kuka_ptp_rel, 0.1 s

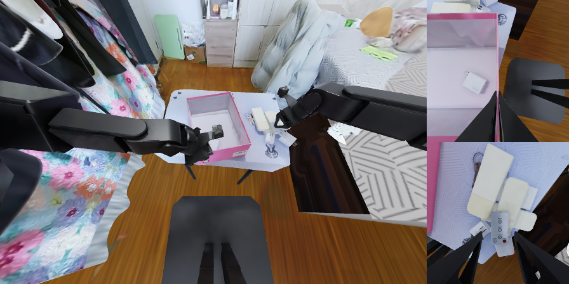R joints -63 57 83 -106 -76 -20 64, 535 -264 77, 20 11 -97, 49 -87 0, 56. L joints 69 -41 -105 128 62 13 -43, 388 37 95, 12 -56 -82, -98 -20 -1, 3. Torso joints 120. Base. Camera 220 24 472, 49 0 -87, 0 -100 0

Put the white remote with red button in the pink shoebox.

R: PTP_REL {A1 0.10, A2 0.00, A3 0.03, A4 0.05, A5 0.09, A6 0.00, A7 -0.20}
R: GRIP(56.2)
L: GRIP(0.0)
